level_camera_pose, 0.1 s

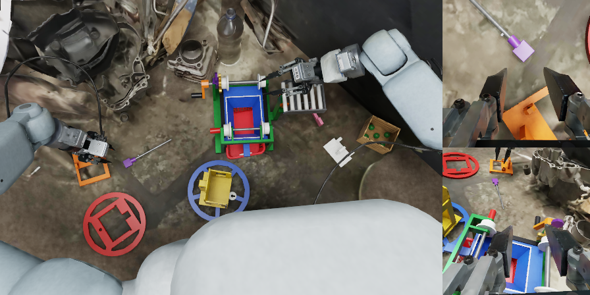R 116 884 361, -84 54 -5, -23 -27 93, 34. L -346 1093 217, 36 93 -7, -25 2 -97, 37. Camera 1194, 0 98 22, 100 0 0
R529721340416554495477473593034 L413773304536593493475502403037

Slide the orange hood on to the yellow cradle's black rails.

R529721340416554495477473593035 L404774305537593498490502401036
